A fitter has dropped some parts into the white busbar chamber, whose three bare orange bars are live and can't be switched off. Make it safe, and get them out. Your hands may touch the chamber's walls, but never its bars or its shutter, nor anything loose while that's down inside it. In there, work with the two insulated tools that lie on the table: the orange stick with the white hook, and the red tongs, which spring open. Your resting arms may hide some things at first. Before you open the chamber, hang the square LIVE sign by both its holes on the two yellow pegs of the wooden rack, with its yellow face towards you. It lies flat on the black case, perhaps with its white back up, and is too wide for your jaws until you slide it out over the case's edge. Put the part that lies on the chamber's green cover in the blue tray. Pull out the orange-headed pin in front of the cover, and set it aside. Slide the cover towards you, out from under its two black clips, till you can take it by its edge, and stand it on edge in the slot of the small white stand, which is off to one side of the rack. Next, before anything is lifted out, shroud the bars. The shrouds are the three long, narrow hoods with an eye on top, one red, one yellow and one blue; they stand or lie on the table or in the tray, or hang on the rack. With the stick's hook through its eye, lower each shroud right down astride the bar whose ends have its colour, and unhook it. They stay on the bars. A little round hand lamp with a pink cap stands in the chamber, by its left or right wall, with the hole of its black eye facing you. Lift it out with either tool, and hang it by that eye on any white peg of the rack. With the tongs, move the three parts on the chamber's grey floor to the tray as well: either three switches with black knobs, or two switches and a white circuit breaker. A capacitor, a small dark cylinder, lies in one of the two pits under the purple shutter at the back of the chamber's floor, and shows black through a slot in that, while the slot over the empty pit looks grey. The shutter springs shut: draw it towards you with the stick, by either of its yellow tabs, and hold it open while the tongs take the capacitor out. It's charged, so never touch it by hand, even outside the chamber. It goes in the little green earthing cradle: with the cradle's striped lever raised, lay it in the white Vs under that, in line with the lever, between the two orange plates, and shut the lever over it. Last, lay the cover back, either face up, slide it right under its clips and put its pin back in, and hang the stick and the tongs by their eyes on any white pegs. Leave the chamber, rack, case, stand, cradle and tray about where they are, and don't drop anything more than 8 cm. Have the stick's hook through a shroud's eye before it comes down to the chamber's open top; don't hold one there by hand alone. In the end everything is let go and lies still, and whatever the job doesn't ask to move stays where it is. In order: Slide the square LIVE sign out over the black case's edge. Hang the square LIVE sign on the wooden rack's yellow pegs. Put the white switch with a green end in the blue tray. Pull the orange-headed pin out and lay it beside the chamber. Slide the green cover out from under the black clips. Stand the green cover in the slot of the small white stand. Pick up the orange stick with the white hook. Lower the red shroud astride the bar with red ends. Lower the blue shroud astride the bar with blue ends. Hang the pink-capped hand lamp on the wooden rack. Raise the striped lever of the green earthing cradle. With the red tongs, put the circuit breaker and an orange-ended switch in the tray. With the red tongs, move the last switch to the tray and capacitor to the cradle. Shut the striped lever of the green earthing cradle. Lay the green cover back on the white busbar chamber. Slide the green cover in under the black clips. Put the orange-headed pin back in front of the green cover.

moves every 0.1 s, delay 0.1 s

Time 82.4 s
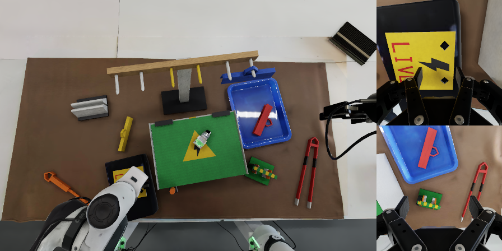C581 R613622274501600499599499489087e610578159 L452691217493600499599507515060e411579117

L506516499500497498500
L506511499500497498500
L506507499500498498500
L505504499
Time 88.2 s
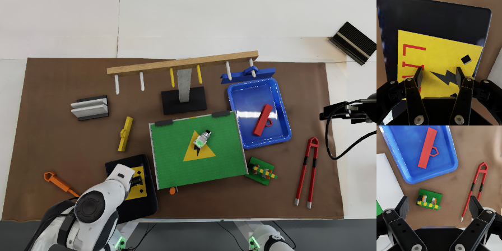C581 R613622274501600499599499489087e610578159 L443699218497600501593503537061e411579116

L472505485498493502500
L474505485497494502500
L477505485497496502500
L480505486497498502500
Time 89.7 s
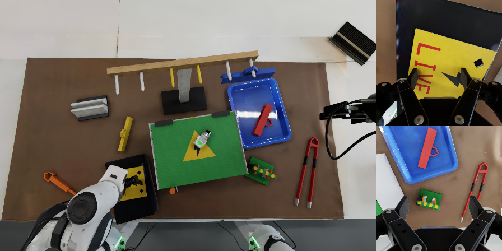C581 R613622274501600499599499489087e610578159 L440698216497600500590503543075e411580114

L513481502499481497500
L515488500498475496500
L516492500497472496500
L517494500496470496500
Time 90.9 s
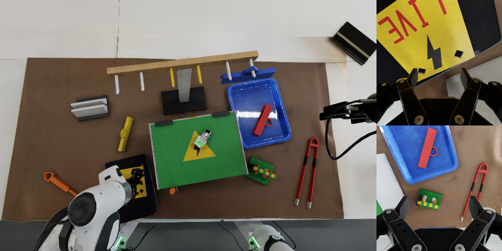C581 R613622274501600499599499489087e610578159 L458694217515599500522497597075e415580113

L521500507497470495500
L519500506497473496500
L516500506497477496500
L510505505498483497500
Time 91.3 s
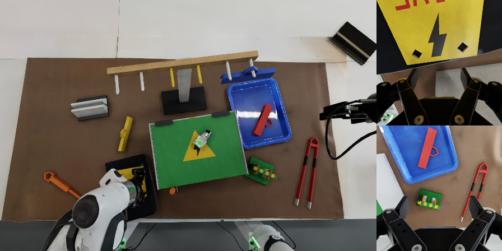C581 R613622274501600499599499489087e610578159 L464695217520598503493499600075e416580113

L505510505498489498500
L501514504499494499500
L499517503499497499500
L498515503
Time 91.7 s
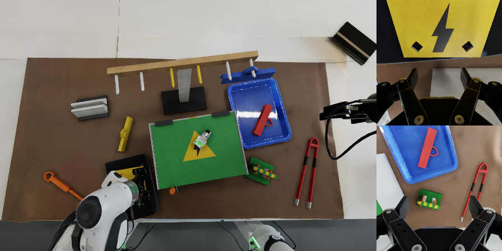C581 R613622274501600499599499489087e610578159 L465698218522597504483500599075e417580115

L499512503
L499508503
L500507503
L500504502
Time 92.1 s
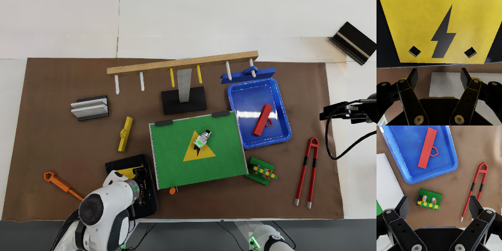C581 R613622274501600499599499489087e610578159 L465700218522597504482500598075e417579117

L500503502
L500502502
L499501502
L499501502
L499501502
L499501502
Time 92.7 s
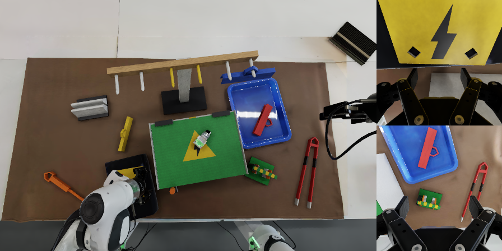C581 R613622274501600499599499489087e610578159 L465701218522597504482500598075e418579118

L500501502
hold
hold
hold
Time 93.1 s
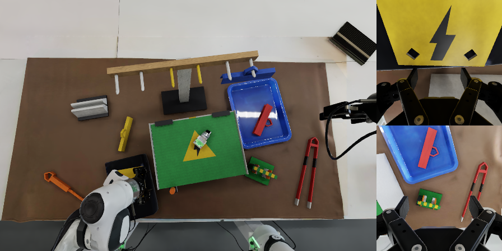C581 R613622274501600499599499489087e610578159 L464702218522597504482500598075e418579118

L501499501
L501498501
L501499501
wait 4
L498500500
L495500499
L491500499500499500500
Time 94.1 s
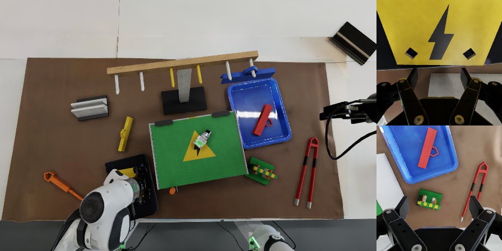C581 R613622274501600499599499489087e610578159 L465702219522597504483500599075e418579119

L488501499500497500500
L484500499500495500500
L481500499500494500500
L478500498500493501500
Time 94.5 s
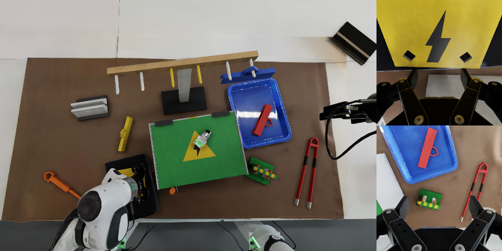C581 R613622274501600499599499489087e610578159 L463701220523597504480501598075e418579119

L475500497501491502500
L471500496501490502500
L467501495501489503500
L464501494501488503500
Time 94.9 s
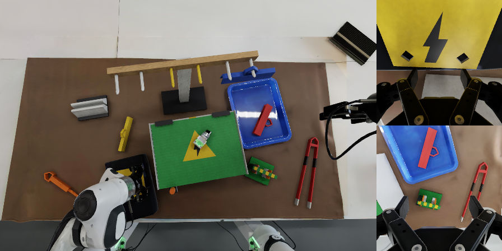C581 R613622274501600499599499489087e610578159 L461701221524597505476501597075e418579118

L465502492501488503500
L466501490501488503500
L467501489501488503500
L467501489501488504500
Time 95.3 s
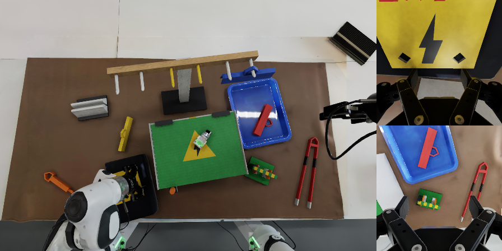C581 R613622274501600499599499489087e610578159 L456701222524597507469501595075e419580116

L468501488501488504500e507512468
L470501488500489503500e508512470
L473501488500490503500
L479502487500492503500
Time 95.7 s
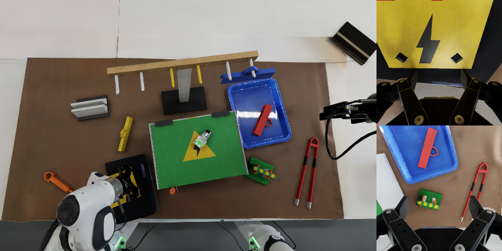C581 R613622274501600499599499489087e610578159 L450700222523597510462500592075e419581113

L484502487500494503500
L487502487500495503500
L488502487500495503500
L488502487499496503500
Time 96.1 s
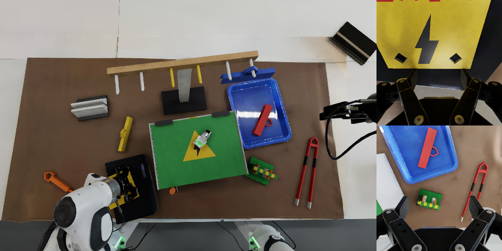C581 R613622274501600499599499489087e610578159 L449700222522597511460499592075e420581111

L489502487499496503500
L489502488500497503500
L490502489499497503500
L491502490499498502500
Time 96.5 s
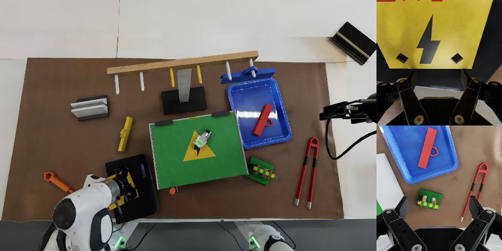C581 R613622274501600499599499489087e610578159 L448700221521597511458499591075e421582110

L493502492
L494502494
L495502495
L497502497
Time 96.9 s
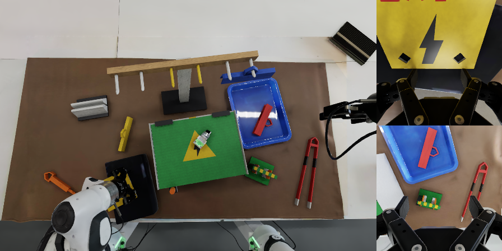C581 R613622274501600499599499489087e610578159 L446700219521597511457499590075e421583107

L498502498
L499502499
L499502499
L499502499
L502495500
L504488500
L504471501498500499465
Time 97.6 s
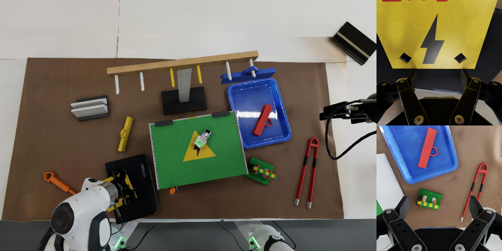C581 R613622274501600499599499489087e610578159 L446700219520597511456499590075e421584106

L503454503497501499465
L491450509490500495467
L481452514484500492485
L471461518478499489500
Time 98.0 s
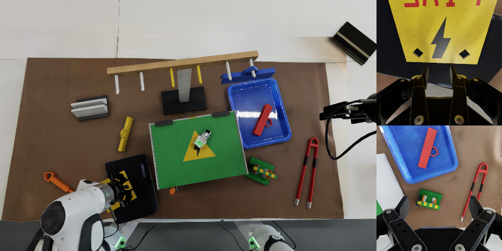C581 R613622274501600499599499489087e610578159 L445693215523597502455508589040e422585103

L467469522475500487500
L467478526472501485500
L466486529471502484500
L464494531470502484500
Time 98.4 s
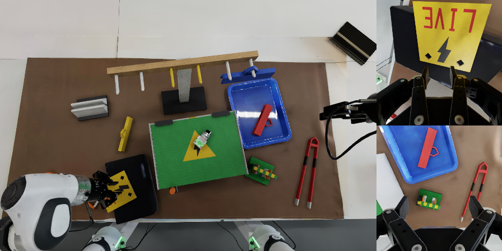C581 R613622274501600499599499489087e610578159 L435683213533592480453535581040e420581114

L462500532470502484500
L460507532471502484500
L458513532471502484500
L456520531472502484500
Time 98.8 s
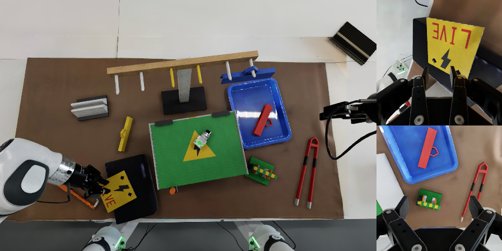C581 R613622274501600499599499489087e610578159 L425681215548573451460568562040e409577144

L454526530472502484500
L456529529474502485500
L458531528476502487500
L463530526481502489500
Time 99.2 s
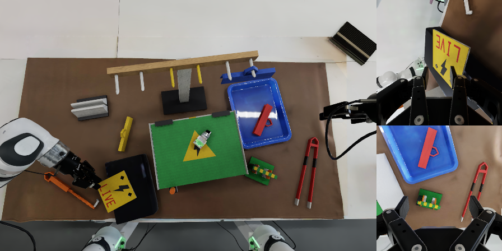C581 R613622274501600499599499489087e610578159 L415685217558548434472588539040e397583167

L468528524485502492500
L473524521489501494500
L476521519492501496500
L479518517495501498500
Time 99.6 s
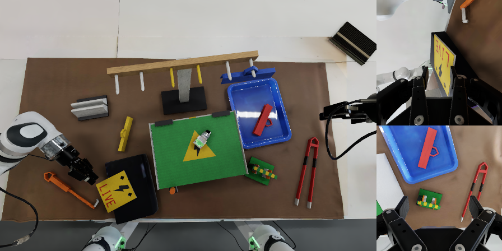C581 R613622274501600499599499489087e610578159 L410688219562532428480595525040e389591181

L481518515496501499500
L484517514
L486517513
L487518512
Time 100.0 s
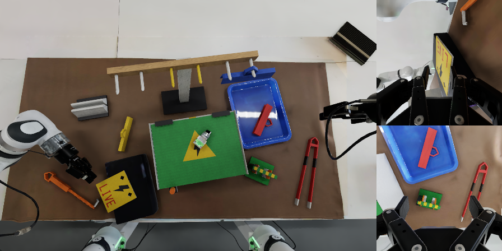C581 R613622274501600499599499489087e610578159 L408689220562529427482596523040e387593184

L488518512
L488518511
L490517511
L493515509
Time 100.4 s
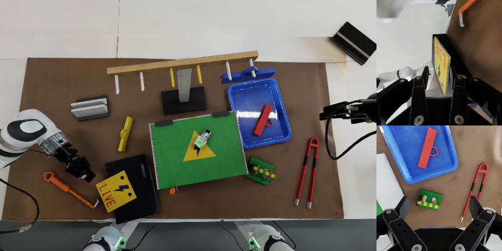C581 R613622274501600499599499489087e610578159 L406690222562529427481596522040e386595186

L497511506
L500506503
L501502501
L501498499
